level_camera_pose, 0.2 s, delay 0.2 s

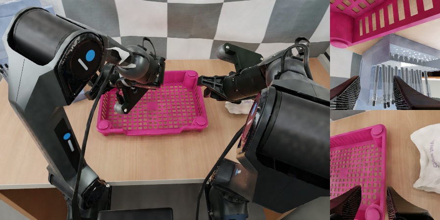R 137 475 433, -36 81 47, 93 37 6, 33. L -177 476 491, -71 52 47, -53 4 -85, 43. Camera 581, 2 78 62, 100 -2 0
R534619358464581547593537506033 L456619373429552547447504415043

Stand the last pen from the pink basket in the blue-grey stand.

R535618358465581548593537506034 L456618372428552546448504415044
